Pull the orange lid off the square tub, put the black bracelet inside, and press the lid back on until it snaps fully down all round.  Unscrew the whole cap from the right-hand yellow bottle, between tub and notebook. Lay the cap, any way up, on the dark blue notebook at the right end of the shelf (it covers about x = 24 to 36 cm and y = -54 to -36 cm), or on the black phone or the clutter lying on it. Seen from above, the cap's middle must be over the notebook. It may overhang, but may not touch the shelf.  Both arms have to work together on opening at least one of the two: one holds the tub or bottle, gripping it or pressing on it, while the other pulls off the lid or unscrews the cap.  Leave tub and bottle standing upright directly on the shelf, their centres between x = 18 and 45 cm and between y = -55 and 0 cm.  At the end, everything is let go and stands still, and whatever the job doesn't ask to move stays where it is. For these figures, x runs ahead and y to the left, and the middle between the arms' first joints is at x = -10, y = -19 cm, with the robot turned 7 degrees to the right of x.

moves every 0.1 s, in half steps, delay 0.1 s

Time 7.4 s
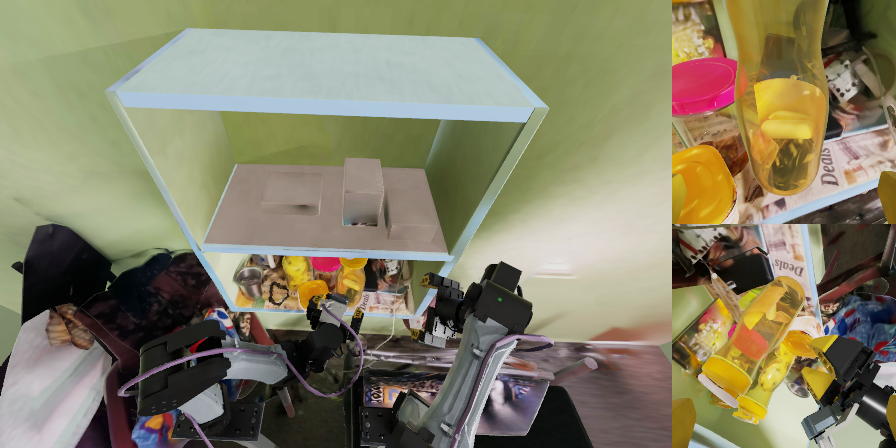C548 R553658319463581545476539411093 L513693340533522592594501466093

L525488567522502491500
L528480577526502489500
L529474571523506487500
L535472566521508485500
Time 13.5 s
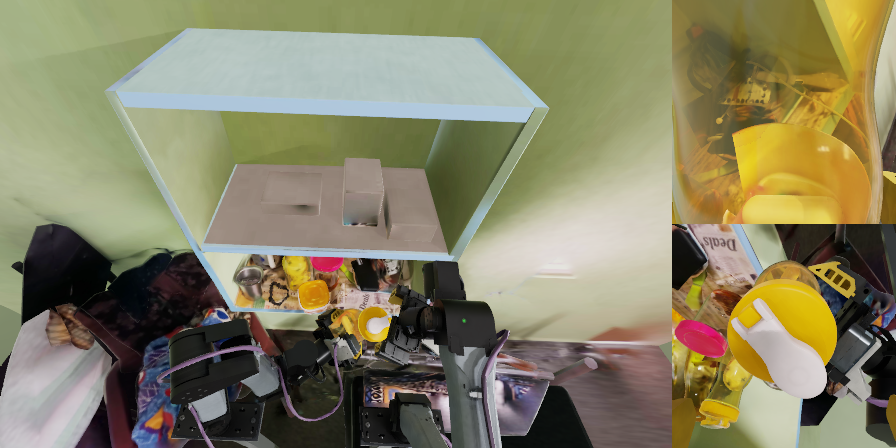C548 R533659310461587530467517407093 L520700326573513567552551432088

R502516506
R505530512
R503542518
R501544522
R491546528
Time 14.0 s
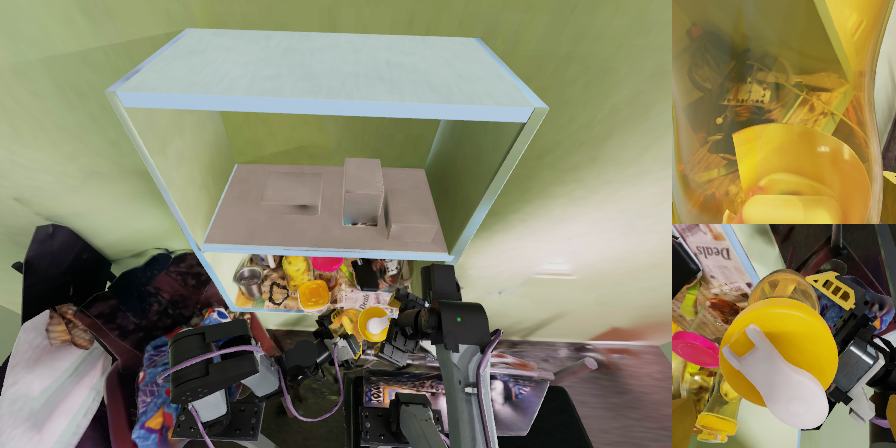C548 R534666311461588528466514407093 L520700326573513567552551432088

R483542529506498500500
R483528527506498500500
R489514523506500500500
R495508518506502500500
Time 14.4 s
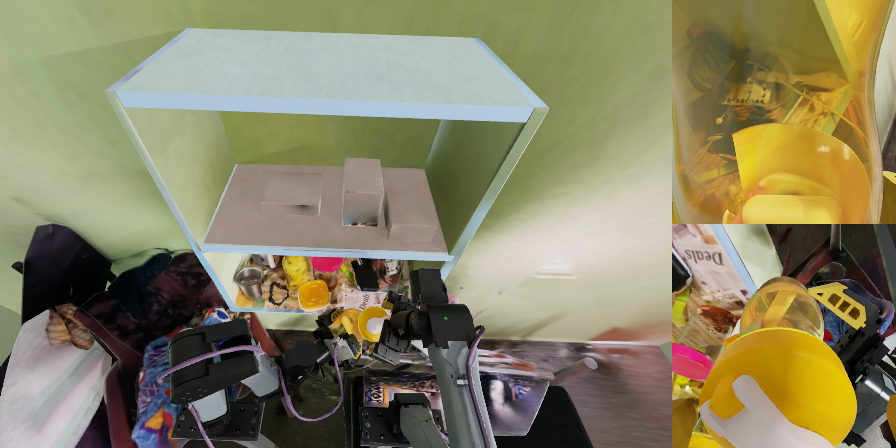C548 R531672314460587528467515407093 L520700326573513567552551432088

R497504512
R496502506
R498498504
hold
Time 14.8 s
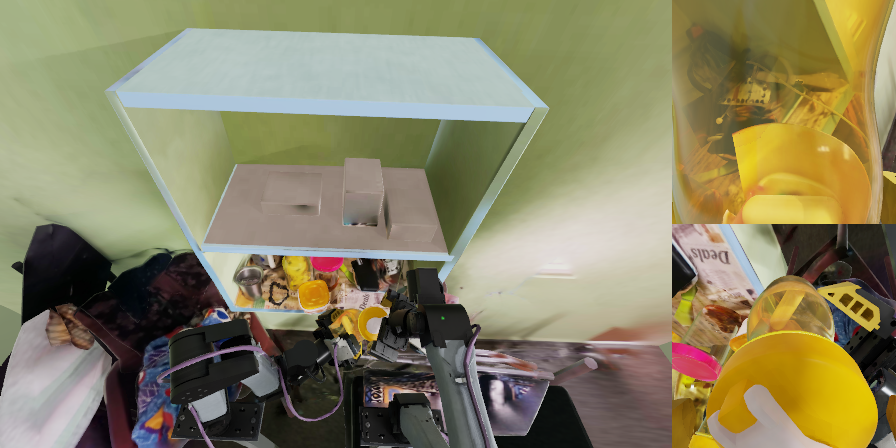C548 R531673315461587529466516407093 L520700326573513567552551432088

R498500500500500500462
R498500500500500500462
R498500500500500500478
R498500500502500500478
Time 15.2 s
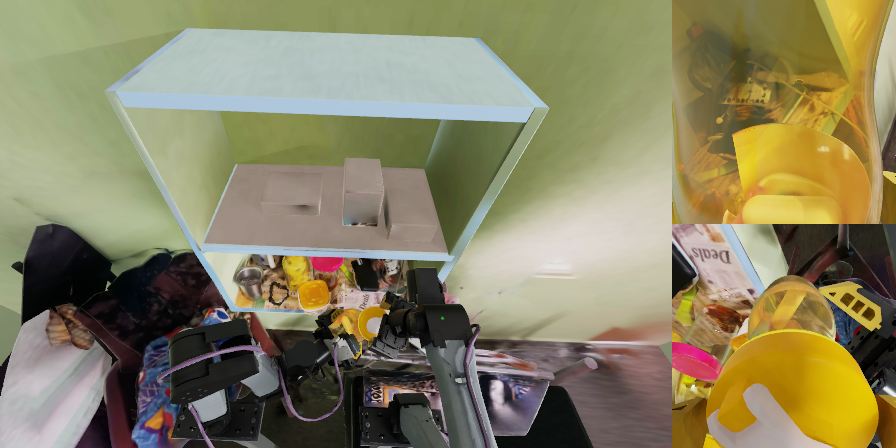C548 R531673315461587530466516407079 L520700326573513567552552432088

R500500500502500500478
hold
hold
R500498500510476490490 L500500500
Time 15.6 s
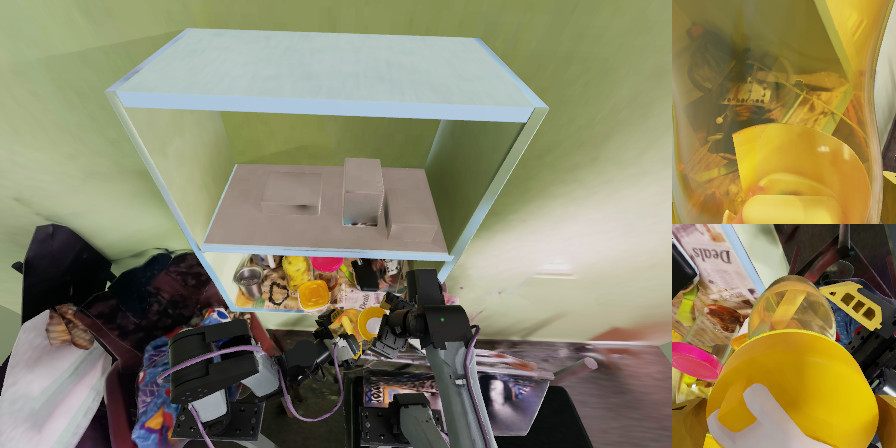C548 R531673315461587530466517407079 L519700326573513567552552432088

R500498500519454481490 L500502502
R500498500535420466490 L498504502
R500498500546394458490 L498504502
R500498500554376450490 L498506504
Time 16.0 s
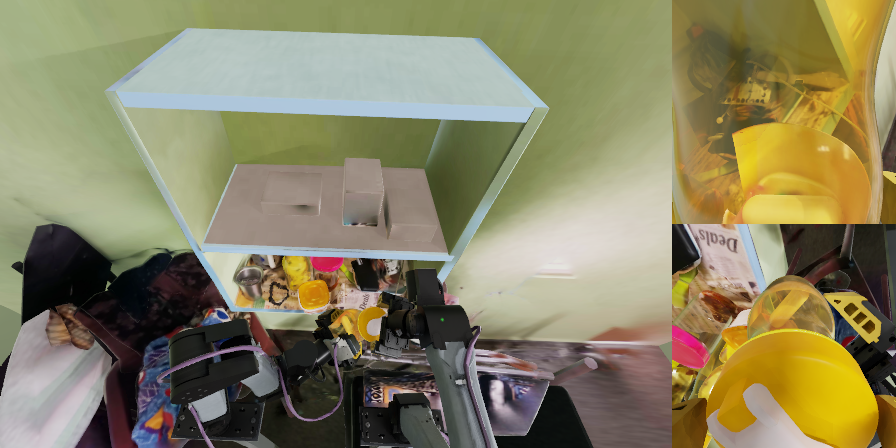C548 R531673315462587530488528405079 L519700326573513567552552432088

R500500500558368445490 L498506504
R502500498559364443490 L498508504
R502500498559362443490 L496508506
R502502496559362443490 L496510506
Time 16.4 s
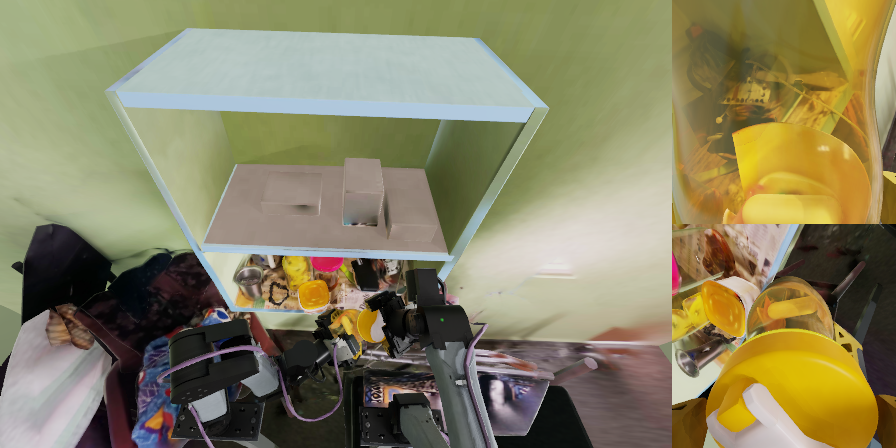C548 R532674315464587533557548434079 L519700326574514566552552432088

R502502496559362441490 L496510508
R502502498559362441490 L494510508
R502502498559362441490 L494508508
R504502496559362441490 L494508508
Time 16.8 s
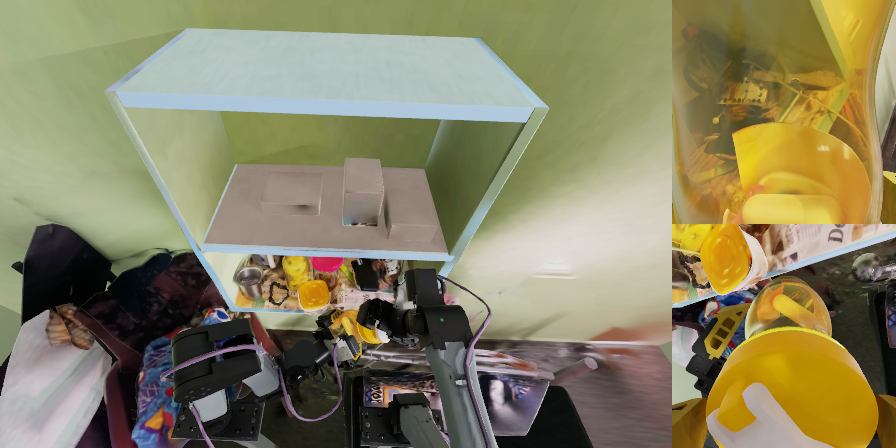C548 R533674315464587535592539498079 L519701325574514565551552431088

R506502496559362439490 L494508508
R506502496559362439490 L498502508
R506504498559364439490 L498500508
R508502498559364439490 L496500508
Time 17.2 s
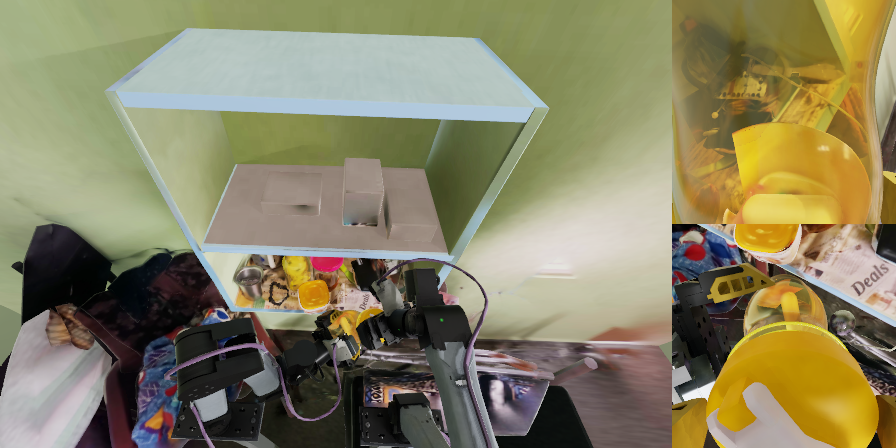C548 R533674316463585537577506563079 L519703326573516566551552431088

R508502498559364439490 L496500506
R508502498561364439490 L498500506502500494490
R508502498561364439490 L498500506502500494490
R508504498554380446490 L498500504
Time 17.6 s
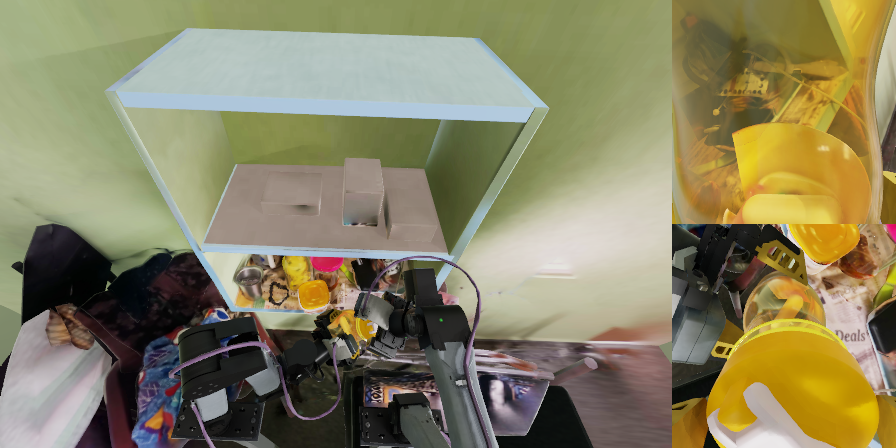C548 R533673317460584538529472592079 L518703327573516567551552432088

R508504498546394452490 L498498502502500494490
R510504498530428465490
R510504498519456477490
R510500496509478486490 L498504500
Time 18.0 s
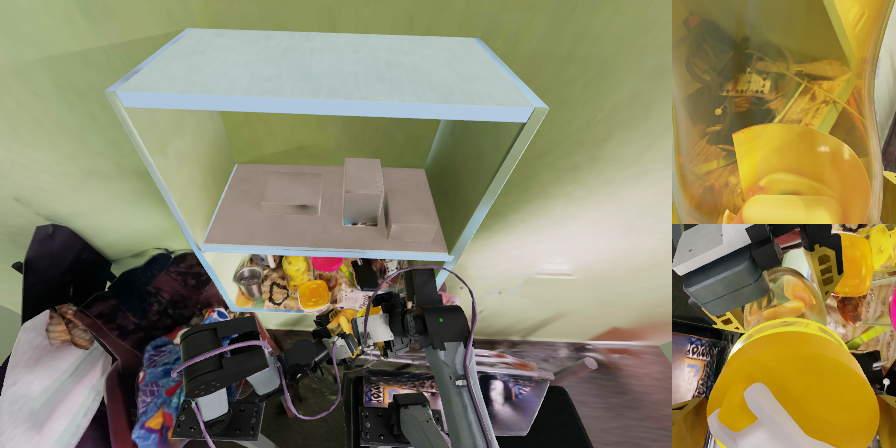C548 R532672318458583537476450583079 L518703327573515567552552432088

R512498495504490492490 L496510502
R514496495500496494490 L494512504
R514494493 L494512504
R512494495 L498506502
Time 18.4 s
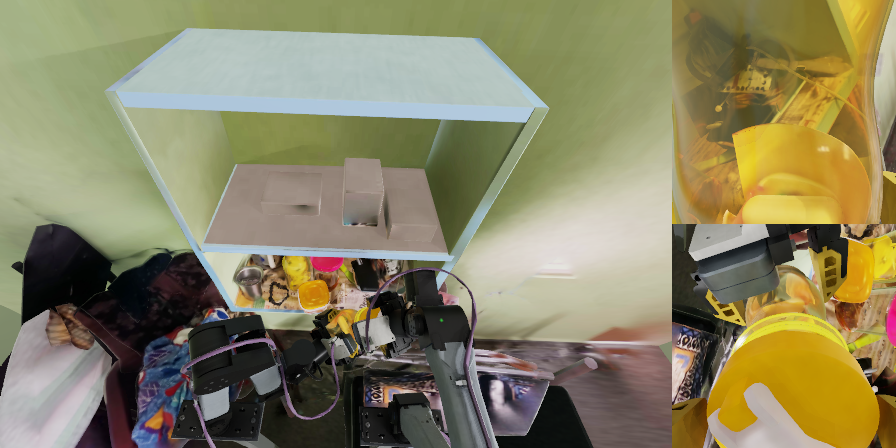C548 R533673318459583537471450581079 L517705329572514568554552433088

R510492496 L502506498
R506490494 L506506496
R506490494 L506506496
R504490494 L506506496
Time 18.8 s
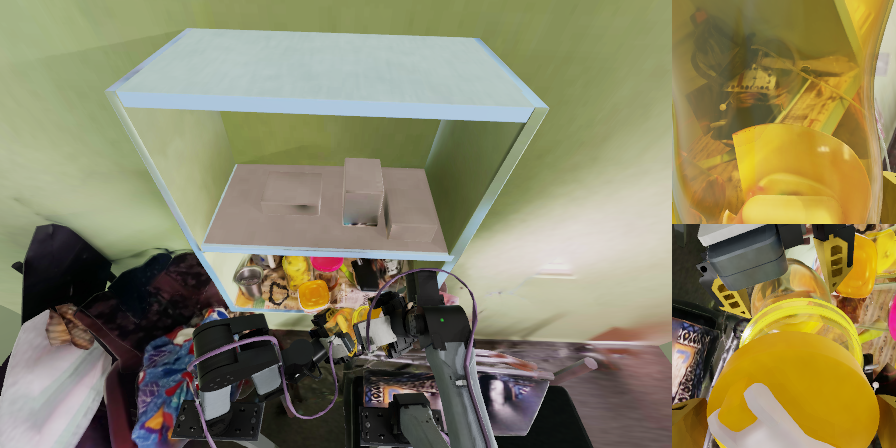C548 R534672318460584538471449581079 L516704329572513568554552434088

R502490494 L506508496
R500494494 L504510496
R500496494 L500510498
L500506500
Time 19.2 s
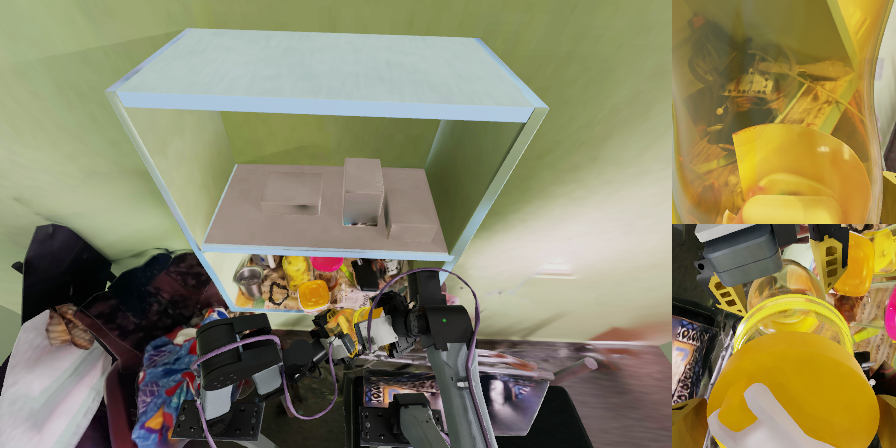C548 R534671318460584538470449581079 L517705328573512567553551432088

L498504500
L498504502
L498504502
L498504502
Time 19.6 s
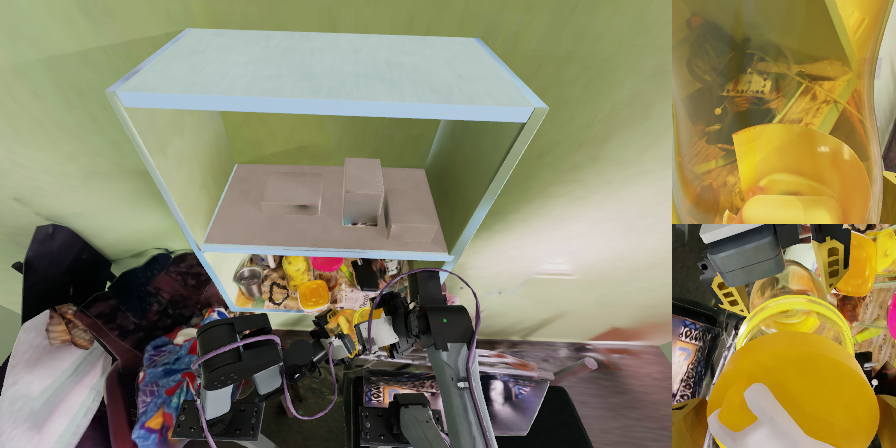C548 R534671317460584537470450581079 L517705328573512567553551432088

L498504500
L498504500
L500504500
L500504500
L500504500
hold
R504490498 L496510502
R510480496502502502490 L494516504
R518490503504514508490 L494514506
R522508509505524514490 L496502504
R525526517507532520490 L498484500502500492490
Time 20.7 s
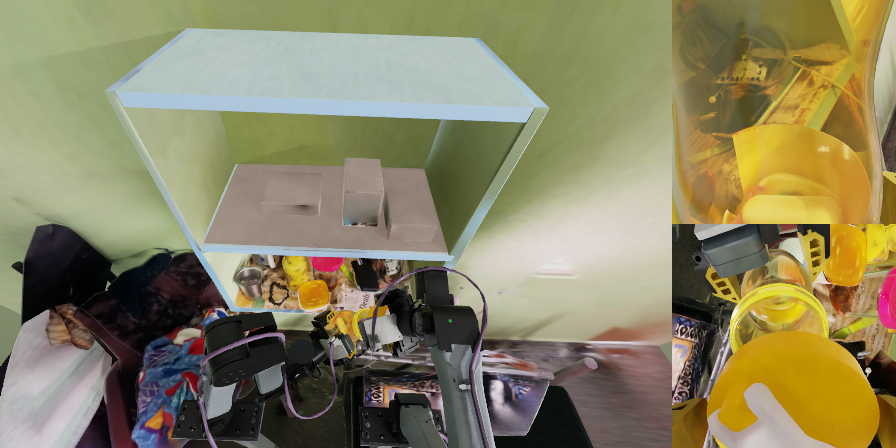C548 R538669318462582542477447582079 L516709329572516567552552432088

R523536525507536524490 L500478498501498488490
R524536537511540528490 L496476498499492484490
R526530547515542527490 L496470498495486478490
R526530551517544529490 L492466500493480474490
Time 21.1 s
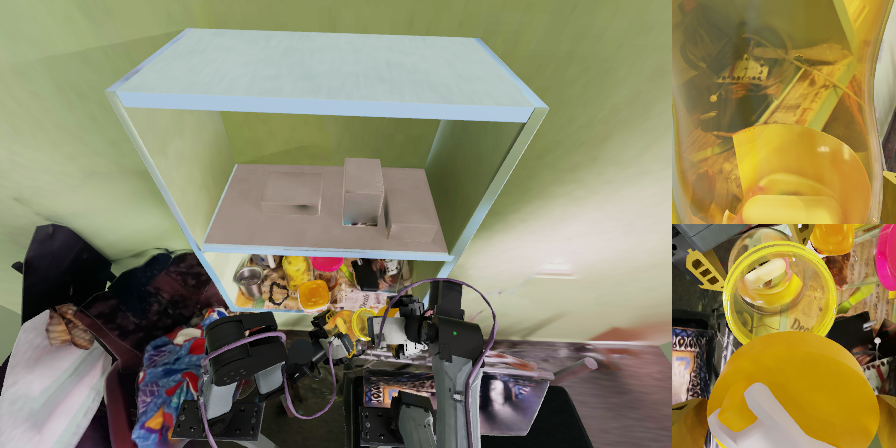C548 R543675320464578552500444583079 L516709329572516568554550432088

R524526553517544529490 L490462500493476470490
R521526555517544529490 L486456505493472468490
R519524555515546529490 L484450507492470466490
R515526555513546531490 L486446505492470462490
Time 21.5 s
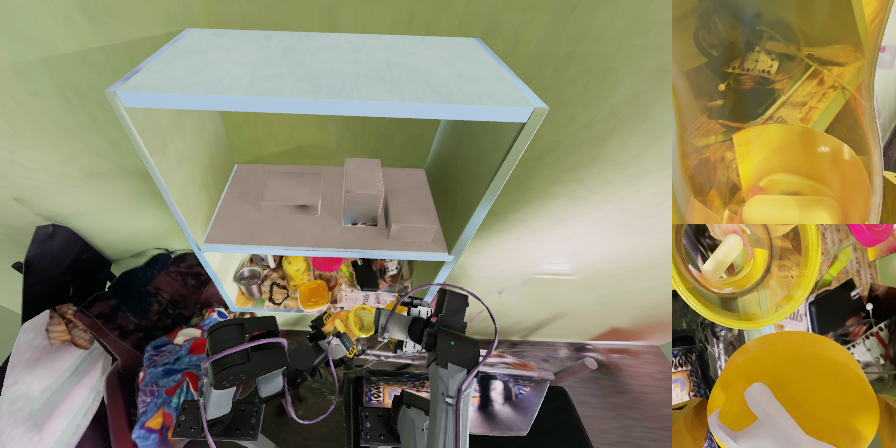C548 R548680325469571563525441577079 L514708329565514575564543436088

R513526555512548534490 L490440500492470460490
R511524558512548534490 L486442503490468460490
R511522558511550532490 L484444507490466460490
R513522559511550532490 L484450509488464464490
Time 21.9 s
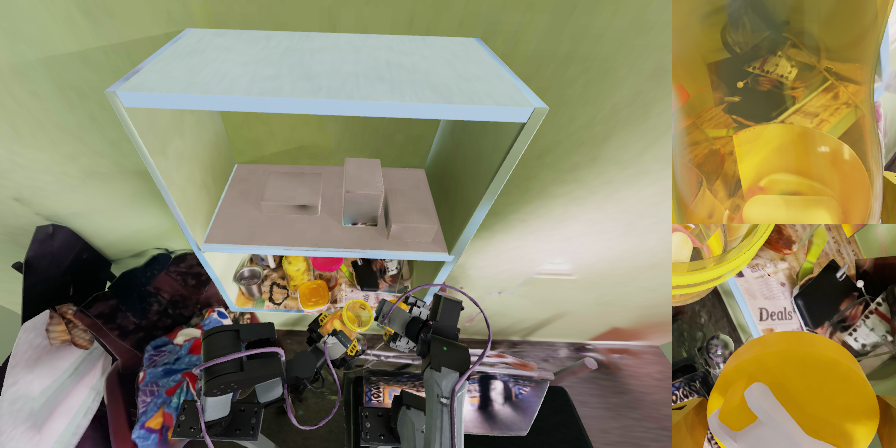C548 R548686330471566570549448570079 L514702327558508581576530442088

R513522559509552532490 L486456511486464467490
R511522562509554532490 L486458509486464467490
R509520562509554532490 L484460509487464469490
R509522564508554534490 L482466505487466471490
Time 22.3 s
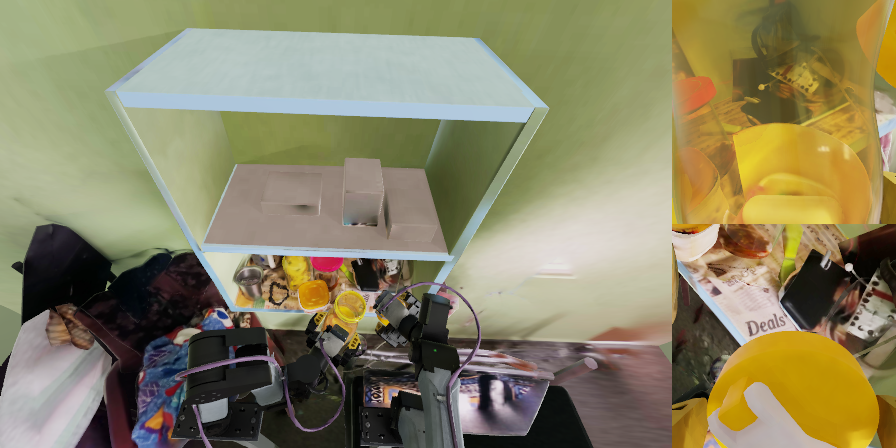C548 R547691335476562574570458558079 L513698328547506588587515453088

R509522564506556534490 L482466505487466471490
R507520564508556536490 L484472505491472478490
R505518562510556536490 L488480505493480486490
R507518562512556534490 L492486502498486492490
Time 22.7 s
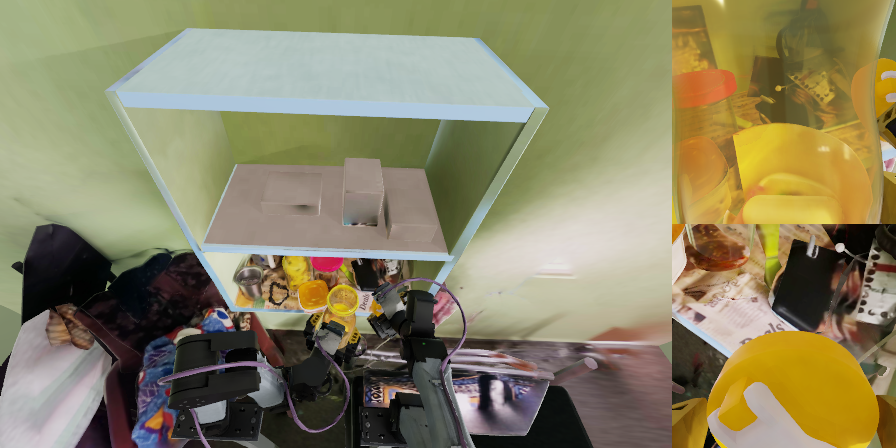C548 R545698341482563575586473543079 L511695328538506592592504462088

R507514564512556534490 L496484500498490494490
R505512568511552532490 L500482500500492494490
R505508572513550529490 L500480500500494494490
R503508576513544523490 L502482500502496494490
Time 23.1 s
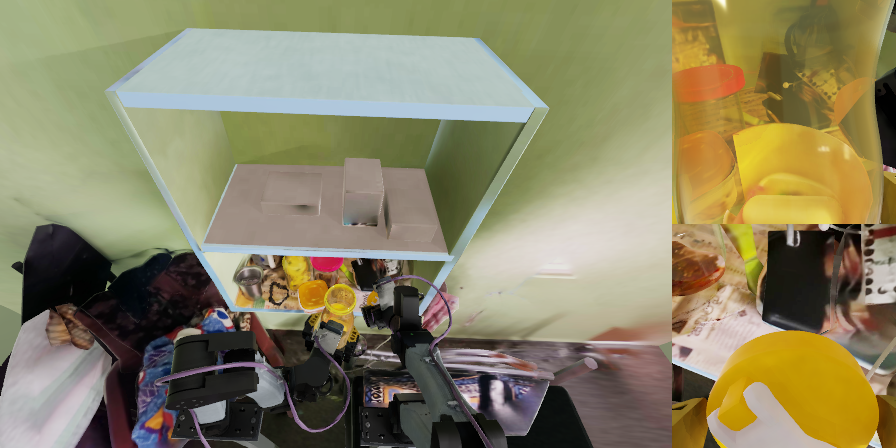C548 R543705347488566574596489525079 L511695328535507593594503465088

R502500584513540519490 L500488500
R499488600515532513490
R497476616516524509490
R495476618516518505490
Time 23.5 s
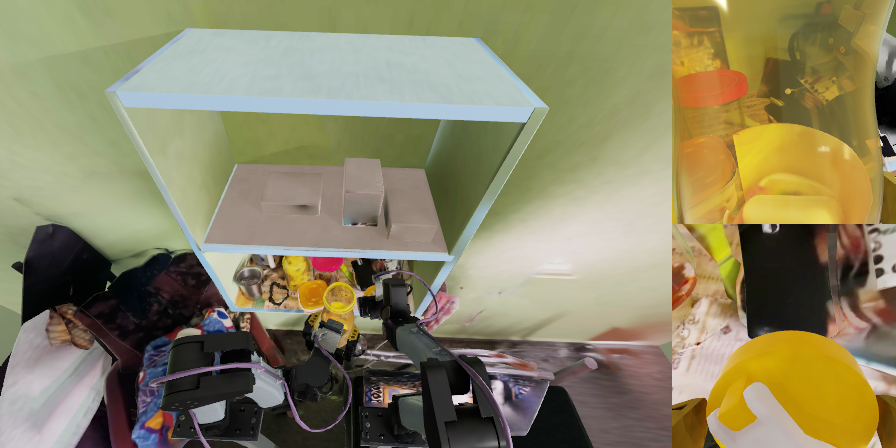C548 R542711357493569572599497513079 L510693329534505594594502466088

R495484612512514501490
R496492582506512498490
R499496558500510498490
R502502534494508496490
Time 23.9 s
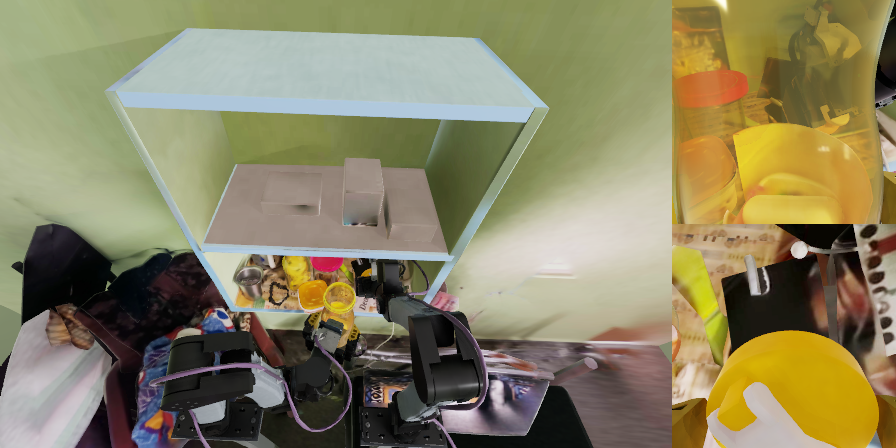C548 R540710370494569572599498510079 L510693329534505594594502466088

R505514520486508495490
R506518508486508495490
R506518502490508494490
R506514498496508496515
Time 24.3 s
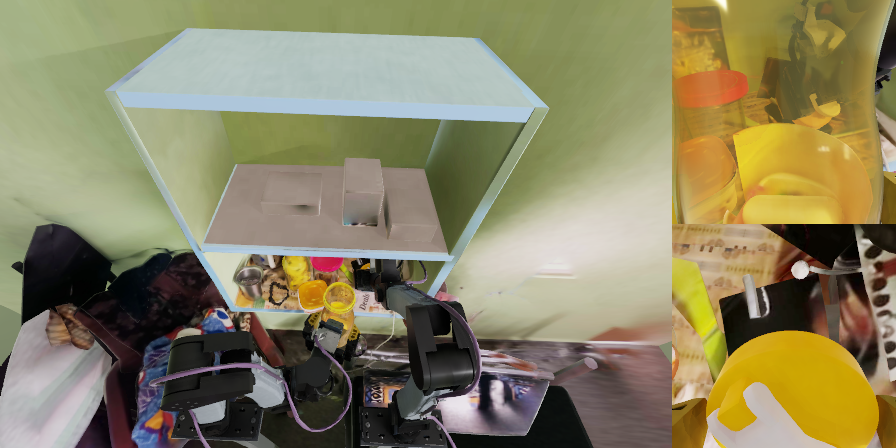C548 R540711373494574568599498510079 L510693329534505594594502466088

R506512502498508496515
R506508504500508496513
R506508504502508496500
R504506506502506496500
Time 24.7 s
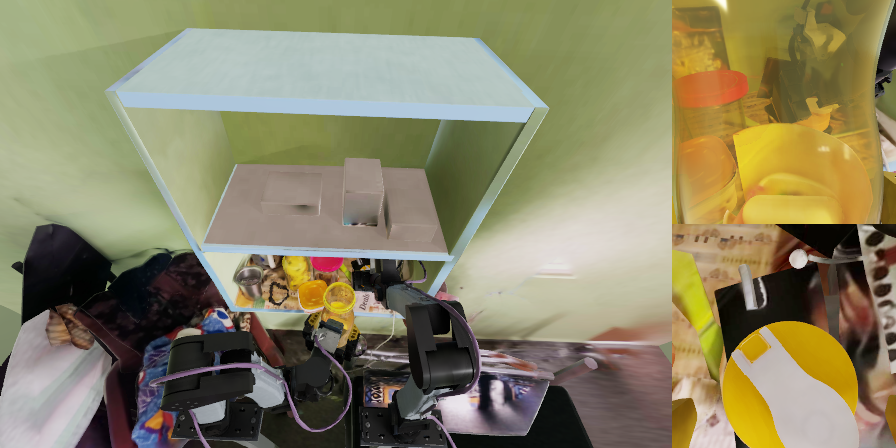C548 R541712372496575566600498509092 L510693329534505594594502466088

R502502506
R502498506
R500496506
R503490478514500501500
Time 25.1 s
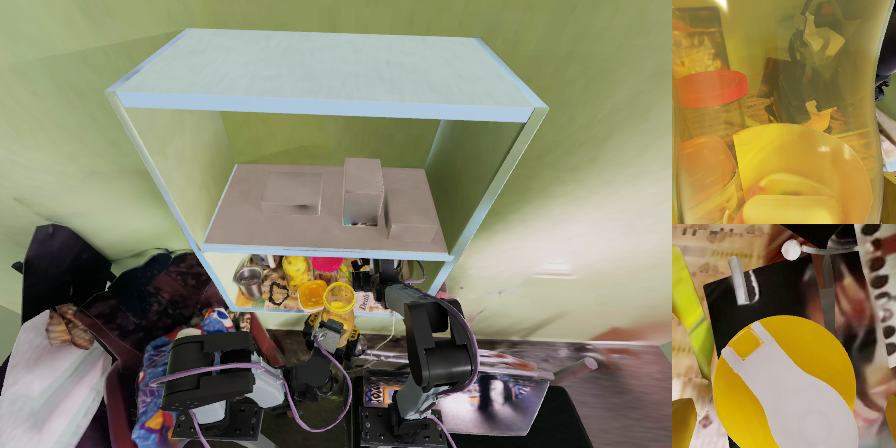C548 R541713372498575566600496507092 L510693329534505594594502466088

R506488450524498503500
R510486419526498503500
R512468417530498503500
R510456446528498503500
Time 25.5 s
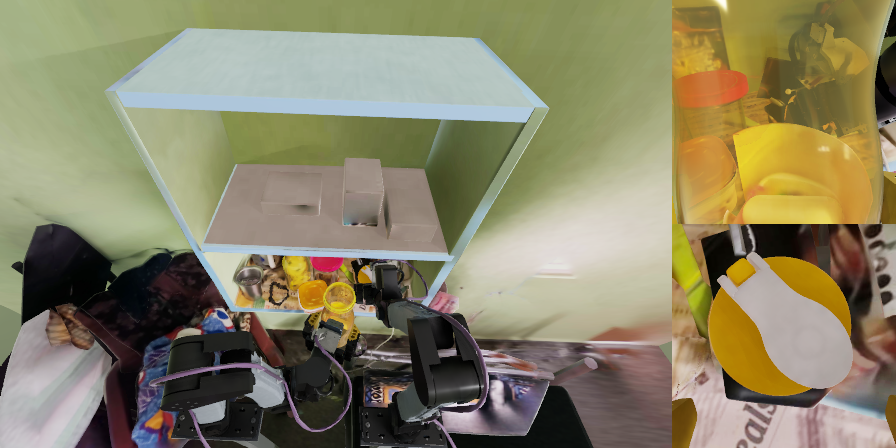C548 R543714360498571571600496506092 L510693329534505594594502466088

R514458445522498503500
R515466435514498501500
R518476417508498500500
R515492431
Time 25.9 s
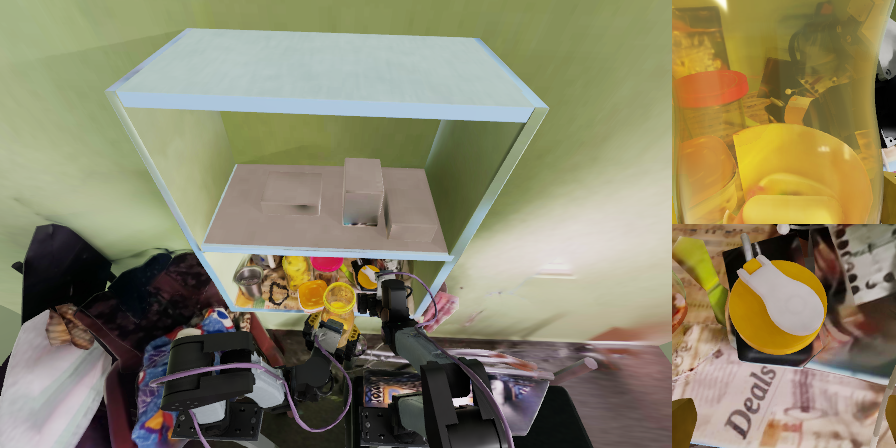C548 R544706352498561580600497505092 L510693329534505594594502466088

R519502425492496498500
R524508415484494499500
R529502399482494499500
R514512419482492499500
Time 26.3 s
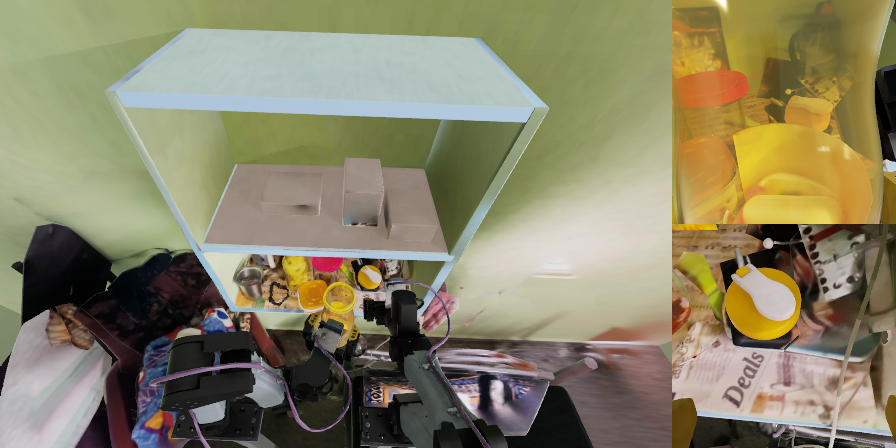C548 R550699344501557582600497501092 L510693329534505594594502466088

R510522417476488499500
R514520415470486499500
R524500407472488501500
R507484430482486503500
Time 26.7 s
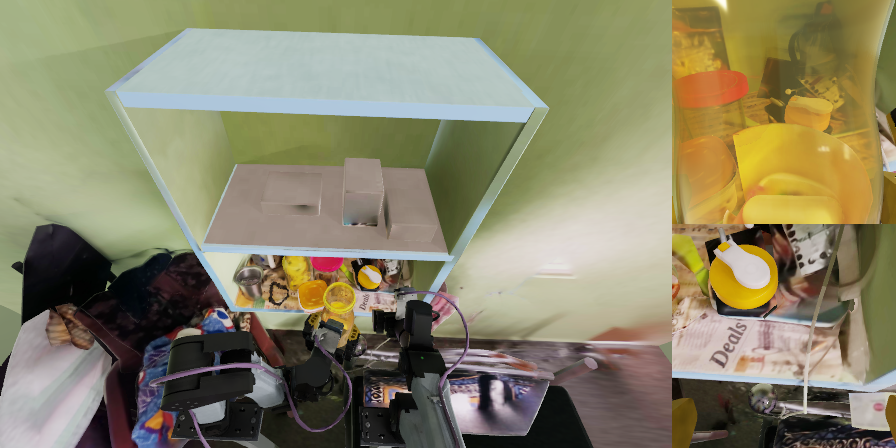C548 R556698334504563578600495499092 L510693329534505594594502466088

R501480432484482503500
R501484424480482505500
R512476415480484505500
R495480434486480505500
